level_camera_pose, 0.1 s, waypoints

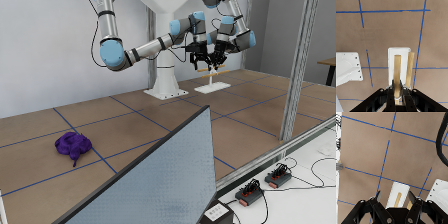R 205 321 1458, 16 98 9, -78 7 62, 88. L 309 343 1629, -20 97 -15, 60 0 -80, 16. Camera 599, 0 37 93, 100 0 0
R551580615516598509422507562088 L577586657480597485560500420016

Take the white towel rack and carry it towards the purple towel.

R558575634517598511428505569088 L577586657480597484561500421000
